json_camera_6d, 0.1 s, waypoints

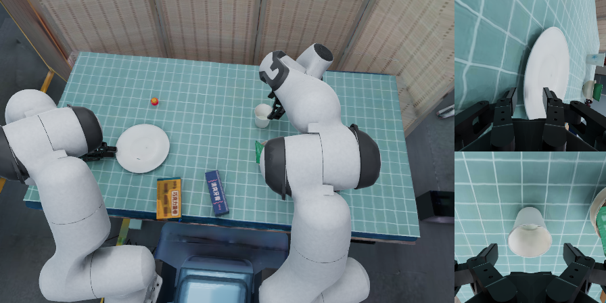R 160 -166 1212, -35 36 86, -8 91 -41, 85. L -439 2 1225, 78 5 62, 57 -46 -68, 35. Camera 1160, 1 -40 -91
{"right": {"position": [0.160, -0.166, 1.212], "rotation": [0.933, 0.213, 0.291, -0.079, 0.908, -0.411], "gripper": 0.085}, "left": {"position": [-0.439, 0.002, 1.225], "rotation": [-0.254, -0.886, 0.388, 0.567, -0.461, -0.683], "gripper": 0.035}}

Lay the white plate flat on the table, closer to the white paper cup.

{"right": {"position": [0.159, -0.166, 1.211], "rotation": [0.932, 0.213, 0.292, -0.080, 0.909, -0.410], "gripper": 0.085}, "left": {"position": [-0.421, -0.001, 1.226], "rotation": [-0.253, -0.884, 0.393, 0.563, -0.465, -0.683], "gripper": 0.036}}
